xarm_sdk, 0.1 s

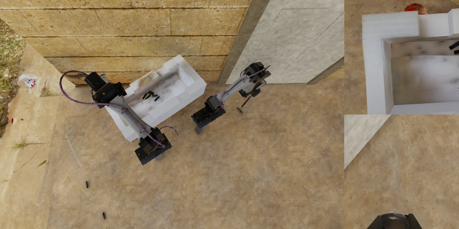R -22 -676 343, -6 -78 -62, -100 1 10, 11. L 276 251 759, 47 -1 -88, -2 -100 1, 90. Camera -211 201 1585, 27 -17 -95, -54 -84 0
right.set_servo_cartesian([-22.2, -676.4, 343.3, 171.2, -50.9, -83.5])
right.set_gripper_position(103)
left.set_servo_cartesian([275.6, 250.8, 759.1, 179.6, -28.1, -0.8])
left.set_gripper_position(850)

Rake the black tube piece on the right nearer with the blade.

right.set_servo_cartesian([-41.1, -658.5, 334.9, 177.9, -34.1, -92.7])
right.set_gripper_position(0)
left.set_servo_cartesian([275.6, 250.7, 759.2, 179.5, -28.2, -0.8])
